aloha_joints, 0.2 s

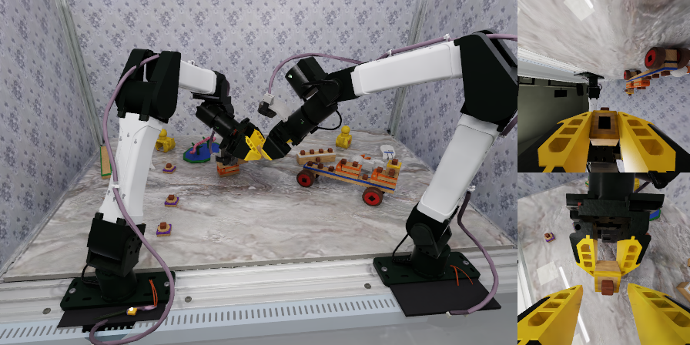R joints 41 83 62 -28 -13 -14, 270 -17 169, 34 59 -73, 87 -50 0, 58. L joints -25 124 103 -81 60 -76, 290 13 145, -46 -74 -49, 86 -52 -2, 31. Camera -441 78 510, 86 -8 -50, -9 -100 0
[-0.438, 2.171, 1.793, -1.418, 1.054, -1.334, 0.33, 0.714, 1.445, 1.080, -0.482, -0.229, -0.242, 0.62]

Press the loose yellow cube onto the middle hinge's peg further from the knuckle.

[-0.438, 2.171, 1.793, -1.418, 1.053, -1.334, 0.00, 0.721, 1.473, 1.072, -0.414, -0.216, -0.221, 0.63]
